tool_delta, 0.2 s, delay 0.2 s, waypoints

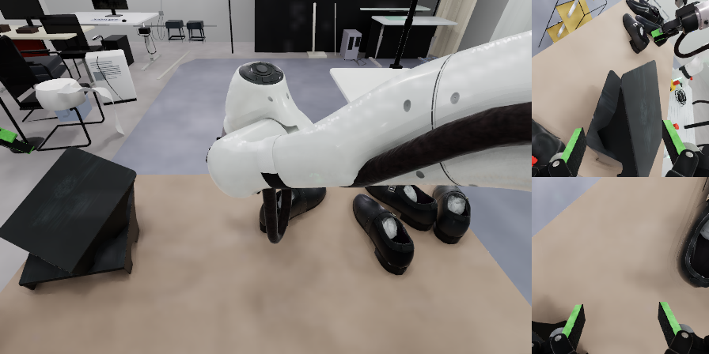R -83 447 532, -22 92 32, 85 35 -40, 87. L -588 357 570, 89 46 -3, 35 -72 -60, 88. Camera 597, 0 62 78, 100 -1 0

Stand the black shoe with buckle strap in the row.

R555567505463506524501 L500500500500500499499
